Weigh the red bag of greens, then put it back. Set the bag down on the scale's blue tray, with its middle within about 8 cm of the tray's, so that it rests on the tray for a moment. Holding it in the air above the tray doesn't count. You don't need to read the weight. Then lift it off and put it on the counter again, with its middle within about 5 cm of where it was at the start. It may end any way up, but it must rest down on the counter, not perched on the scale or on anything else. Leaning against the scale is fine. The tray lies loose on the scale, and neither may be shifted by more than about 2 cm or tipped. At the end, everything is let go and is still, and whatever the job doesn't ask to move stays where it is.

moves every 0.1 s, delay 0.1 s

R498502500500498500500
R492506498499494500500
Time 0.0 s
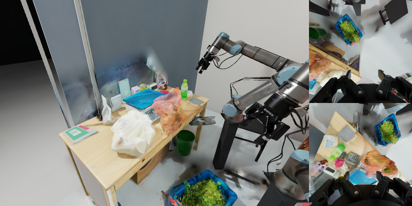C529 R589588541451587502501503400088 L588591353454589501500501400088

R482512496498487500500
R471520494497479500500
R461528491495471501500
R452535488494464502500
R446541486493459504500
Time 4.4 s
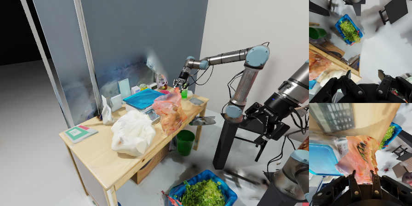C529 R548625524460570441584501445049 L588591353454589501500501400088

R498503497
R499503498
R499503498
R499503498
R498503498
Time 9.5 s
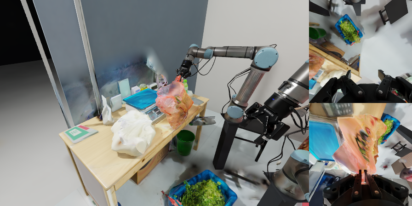C529 R548597514458568440584503445011 L588591353454589501500501400087

R500477491500504503490
R500477490500504503490
R500476490500505503490
R500480491500504502490
R500480490499505502490
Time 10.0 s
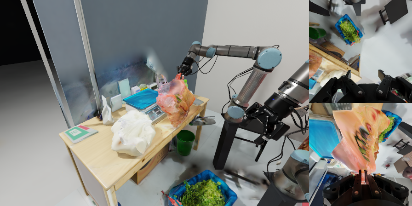C529 R548591511454567442581505442011 L588591353454589501500501400087

R500480489499506502490
R500482490500505502490
R500483488500506502490
R501484487500507502490
R501484490500509502490
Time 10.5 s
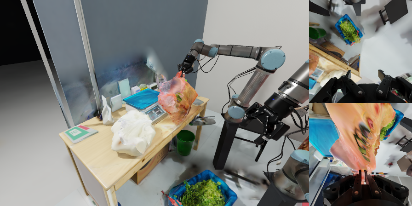C529 R548585507450566444577506437011 L588591353454589501500501400087

R500484493500510502490
R500481496500510502490
R500478498500511501490
R500482499500508501490
R500480499500507501490
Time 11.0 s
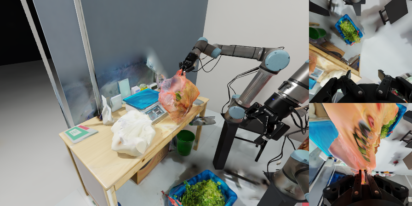C529 R548581506444566449571506430011 L588591353454589501500501400087

R500478500500506501490
R500475500500505501490
R500473500500505501490
R500477500500504501490
R500477500500504501490
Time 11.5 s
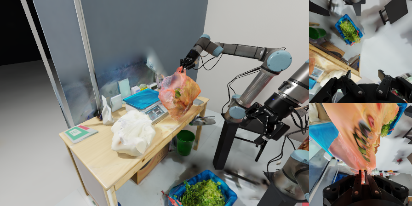C529 R548575506441566453566506425011 L588591353454589501500501400087

R500476500500503501490
R500475499501503501490
R500473499
R500472499501503501490
R500472500
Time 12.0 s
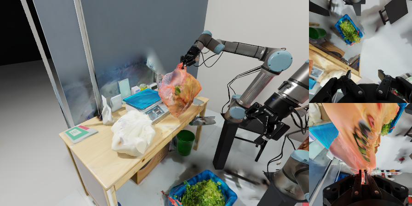C529 R548569506439566455564507423011 L588591353454589501500501400087

R500472500500503500490
R500475500
R500475500500503500490
R500475500
R500474500500503501490
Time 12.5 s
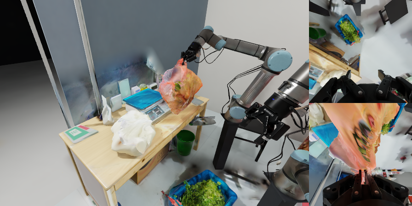C529 R548562506438566457562506422011 L588591353454589501500501400087

R500473500500503501490
R500473500500503501490
R500473500500503501490
R500472500
R500475499500503500490
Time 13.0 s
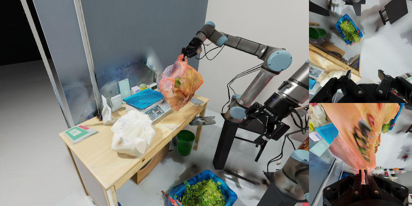C529 R548555506437566459559506420011 L588591353454589501500501400087

R500477500500505500490
R500480500500507500490
R500485500500506501490
R500489500500504501490
R500492500
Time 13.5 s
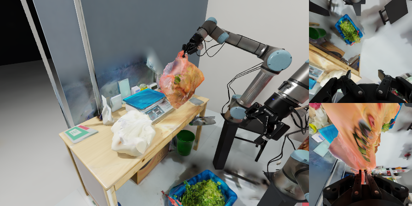C529 R548550506435566462555506417011 L588591353454589501500501400087

R500493499
R500495499
R500495499
R500496500
R501497500
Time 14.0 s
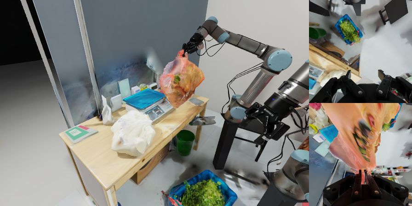C529 R548548506434566463554506416011 L588591353454589501500501400087

R501498500
hold
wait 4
R494500503500501499490
R478496513501503499490
R453491527501506499490
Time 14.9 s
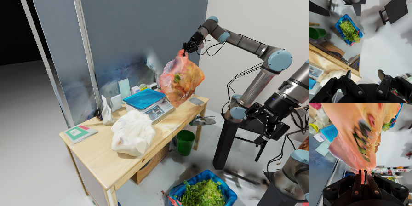C529 R547547506434565463554506416011 L588591353454589501500501400087

R424488542501510499490
R395487557501514499490
R411491548501512499490
R395496555501514499490
R383504560500515500490
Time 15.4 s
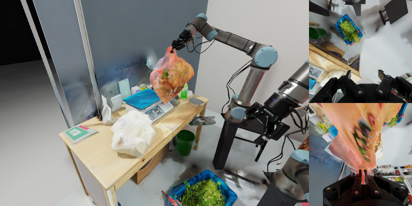C529 R526544518431566470545507411011 L588591353454589501500501400087

R405506548500512500490
R394513552500514501490
R391521552500515501490
R389527552500515502490
R398530547499514502490
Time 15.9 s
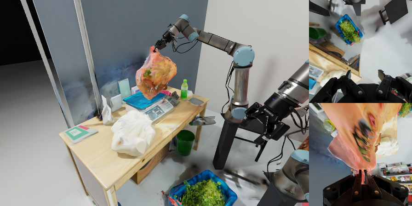C529 R491547536428566482530507405011 L588591353454589501500501400087

R420527537499511502490
R446519524499508501490
R468512514500505501490
R483506507
R492503503
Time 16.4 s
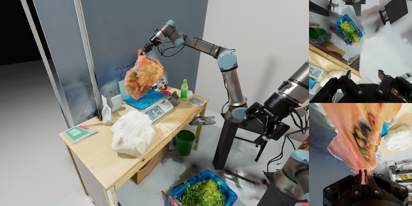C529 R473553545425565488522506403011 L588591353454589501500501400087

R496502501
R498501500
hold
hold
hold
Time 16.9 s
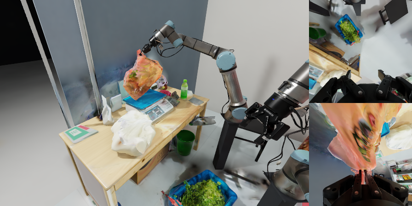C529 R471554545425565489521507402011 L588591353454589501500501400087

R500503500
R500506499499499499490
R506508501
R512510502
R517510505499500498490
R521509506
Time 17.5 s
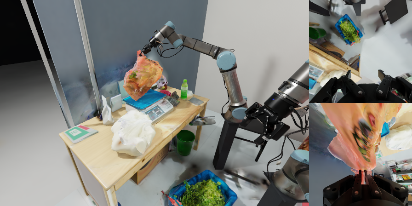C529 R473555546425565488521506402011 L588591353454589501500501400087

R523510506
R524511506
R524511506500501498490
R522511506
R522512506
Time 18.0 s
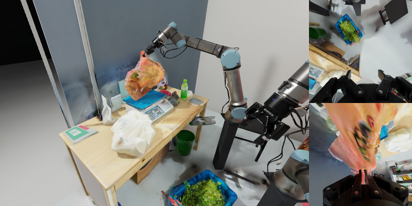C529 R479557547426566488521506402011 L588591353454589501500501400087

R522512507500501497490
R522513507
R523514507
R523514506
R523515506499500498490
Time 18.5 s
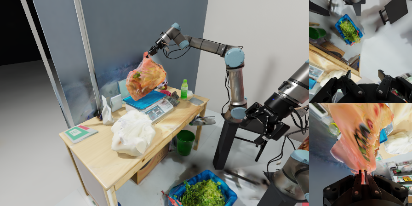C529 R486560549426567489520506402011 L588591353454589501500501400087

R523515506499500497490
R522514506
R521515505499501497490
R521516505
R521517505
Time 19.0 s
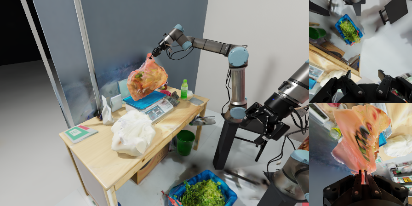C529 R492563551427568490519505402011 L588591353454589501500501400087

R521518505
R521518505499500497490
R522518505
R522518505499500497490
R521517505
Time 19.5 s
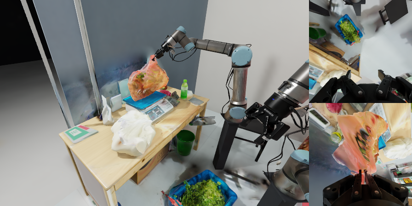C529 R497566552428569490519505402011 L588591353454589501500501400087

R520517504
R519518504499501498490
R518519504
R518520503
R518521503499500498490
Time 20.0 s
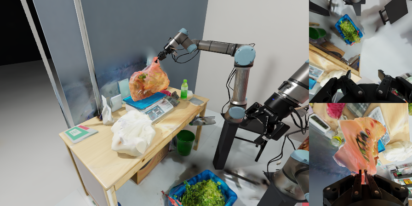C529 R503571554429570490518504402011 L588591353454589501500501400087

R519521503
R519520503499500497490
R518519503
R517519503
R516520503
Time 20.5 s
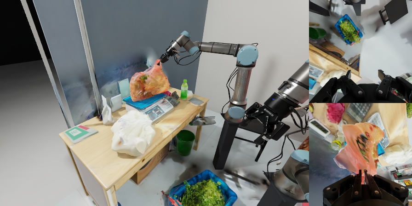C529 R509577555431571490518503402011 L588591353454589501500501400087

R516521503499500498490
R516522503
R515521503499500498490
R515521502
R514519502499501498490
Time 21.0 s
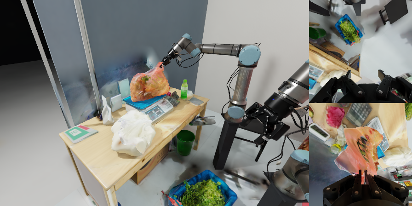C529 R513582556431572489518502402011 L588591353454589501500501400087

R513518502
R511516502
R509513502
R508512501
R507512501500500498490
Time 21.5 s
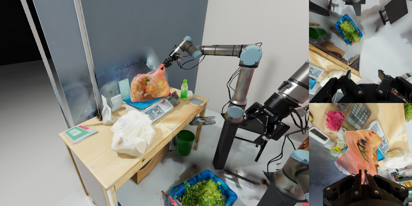C529 R516586556432573490517502401011 L588591353454589501500501400087

R507512501
R507512501
R507511501
R506510501
R506509501
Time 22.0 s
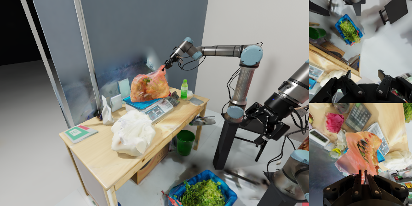C529 R517589557433573490517502402011 L588591353454589501500501400087

R505508500
R505508500
R504507500
R504507500
R504507500499500499490
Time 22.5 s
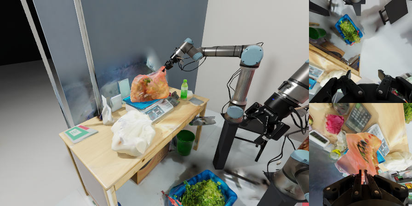C529 R518591557433574490517502401011 L588591353454589501500501400087

R504506500
R504506500
R504506500
R504506500
R503506500
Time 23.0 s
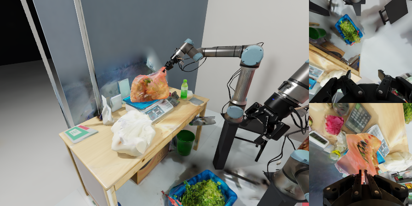C529 R519592557433574490517502401011 L588591353454589501500501400087

R503506500
R503506500
R504506500
R503505500
R503504500
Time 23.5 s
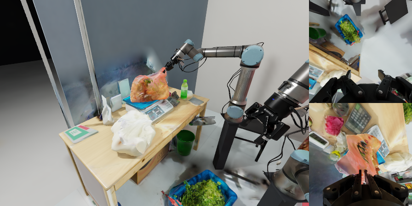C529 R520593557433574490517501401011 L588591353454589501500501400087

R502503500
R502503500499500499538
R502502500499500499538
R502502500499500499538
R501502500500500499538
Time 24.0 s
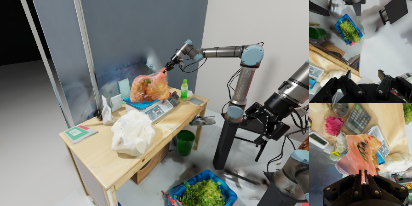C529 R520594557434574489517501401015 L588591353454589501500501400087

R501501499500500499530
R500501500500500499515
hold
hold
hold
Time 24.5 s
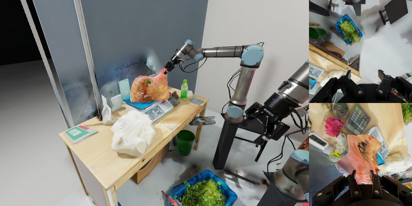C529 R521594557434575489517500401049 L588591353454589501500501400087

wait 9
R501501500
R501502500498500501500
R501503500
R502504500497500501500
R502504500497501500500
R501504500496501500500
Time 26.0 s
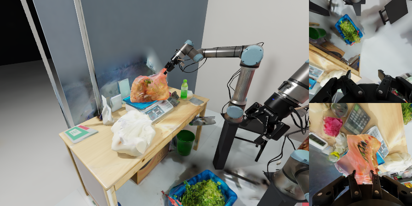C529 R520595557434574488517499401049 L588591353454589501500501400087

R501503500496501500500
R501503500497500500460
R501502500498500500460
R501502500499500500460
hold
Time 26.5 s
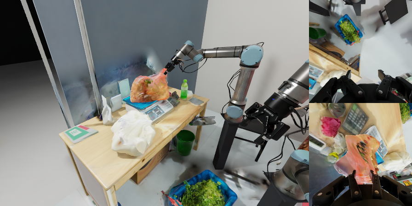C529 R521595557434573486517496401038 L588591353454589501500501400087

R500501500500500500462
R500501500500500500477
R500500500500500500487
R500500500500500500490
R500500500500500500490
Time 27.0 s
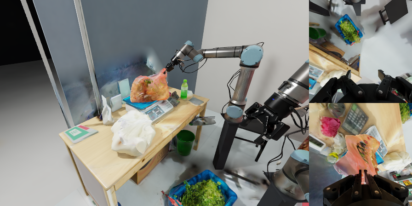C529 R521596557433573486517496401011 L588591353454589501500501400087

R500500500500500500490
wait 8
R499494499
R498489499
R498486498501500499490
R497480498
R496477497502500501490
R496475497
R495474497
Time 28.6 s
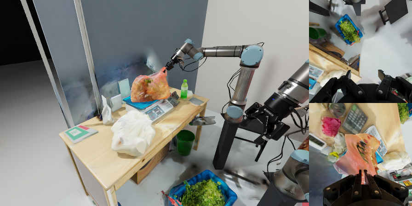C529 R520592557434574486517496401011 L588591353454589501500501400087

R495473497
R495473497502500502490
R495473496
R495473496
R495473496
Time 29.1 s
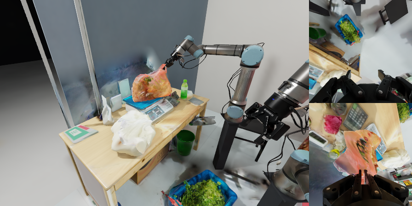C529 R519585556433573487517498401012 L588591353454589501500501400087

R495473496502500502490
R495475497
R495475497
R495475497
R495474496502499501490
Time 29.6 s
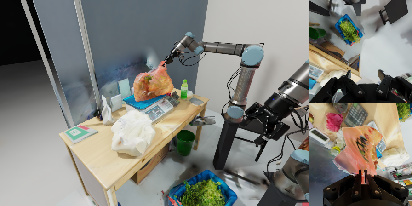C529 R518578555432573488516500401011 L588591353454589501500501400087

R494474496
R494473496502499502490
R495478496
R495478496
R495478496502500502490
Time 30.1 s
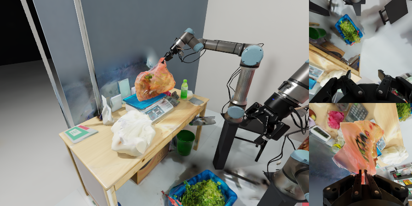C529 R516571554432572489517501402011 L588591353454589501500501400087

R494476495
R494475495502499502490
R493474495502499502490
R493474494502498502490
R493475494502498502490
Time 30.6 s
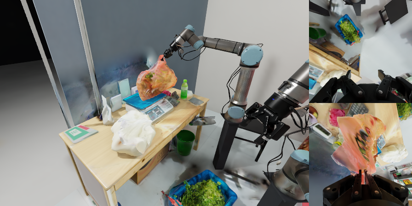C529 R514565552431572490518503402011 L588591353454589501500501400087

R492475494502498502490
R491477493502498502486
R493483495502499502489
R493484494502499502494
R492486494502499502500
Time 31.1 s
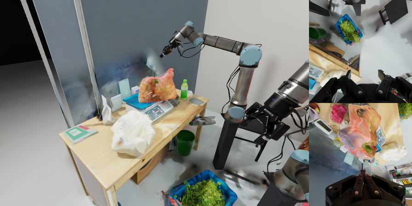C529 R512558551430570490519505402001 L588591353454589501500501400087

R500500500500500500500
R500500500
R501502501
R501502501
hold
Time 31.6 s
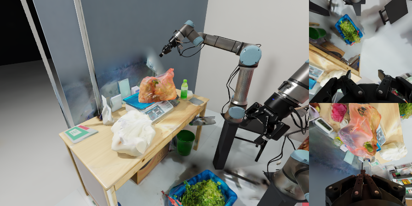C529 R512557550429570490519506402001 L588591353454589501500501400087

hold
hold
R506502501500500500540
R511505503500500500540
R516507505500500500540
R518508506500500500540
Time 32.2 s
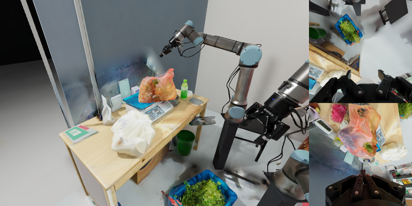C529 R513558551430571490519505402011 L588591353454589501500501400087

R520509507499500500538
R520510507499500500523
R519509506499500500509
R519509506499500500508
R519509506
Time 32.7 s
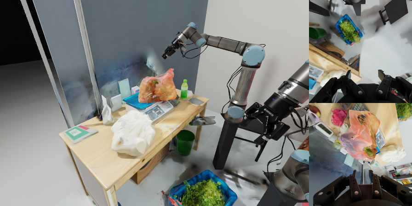C529 R519561553430571489519504402047 L588591353454589501500501400087

R520510506
R520511507499500499500
R521511507
R521511507
R519510506
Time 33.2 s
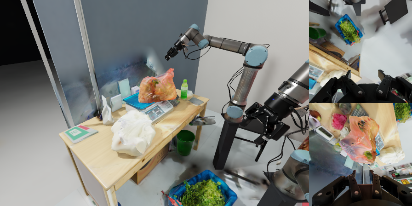C529 R525565555430571489519503402049 L588591353454589501500501400087

R519511506499500499500
R519511506
R519512506
R520513506499500499500
R520513506
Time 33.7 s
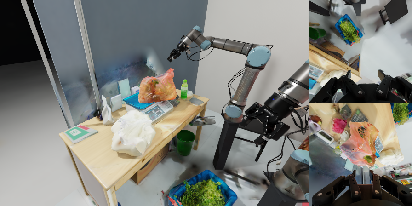C529 R530568556431571488519502402049 L588591353454589501500501400087

R520513506498500499500
R518512506
R518513506
R517514506498500499500
R517515506
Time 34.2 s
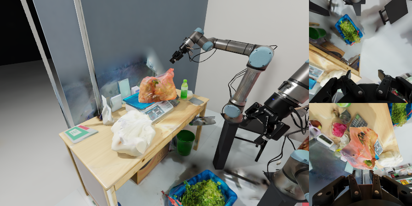C529 R537572559432572487519500402049 L588591353454589501500501400087

R517516505498500499500
R517516505
R516515505498500499500
R515514505
R512511504
